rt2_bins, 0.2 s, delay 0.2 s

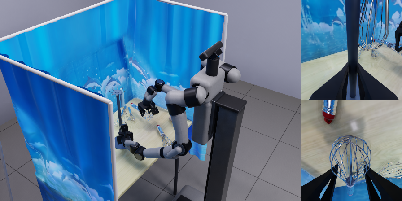R 464 -75 96, 16 0 -99, 29 96 4, 54. L 472 166 108, 83 -56 -1, -56 -83 3, 17. Camera -577 1290 1378, 49 -67 -56, -81 -59 0

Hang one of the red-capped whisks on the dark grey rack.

0 143 140 148 149 125 108 218 128 128 128 128 128 128 221
